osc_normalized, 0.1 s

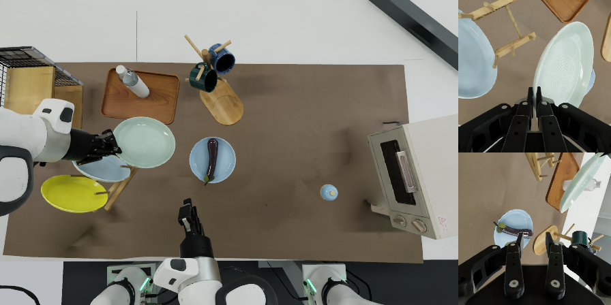R 363 103 258, 66 24 -71, 67 24 70, 36. L 521 320 258, 1 -25 -97, 53 -82 21, 6. Camera 444 -6 866, 12 0 -99, 0 -100 0

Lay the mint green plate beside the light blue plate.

[0.000, 0.000, 0.000, 0.000, 0.000, 0.000, 0.16, -0.025, -0.056, -0.036, -0.080, -0.054, -0.053, 1.00]
